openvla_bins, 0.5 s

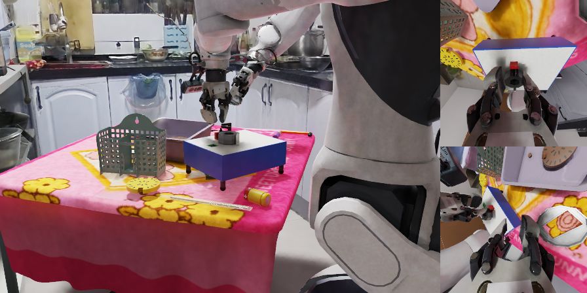R 34 -151 1299, -54 81 -23, 7 32 94, 26. L -11 -74 1147, 1 96 27, 80 -16 57, 35. Camera 395, 0 -96 -28

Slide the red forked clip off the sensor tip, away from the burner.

128 128 128 128 128 128 55 128 142 132 127 127 126 68
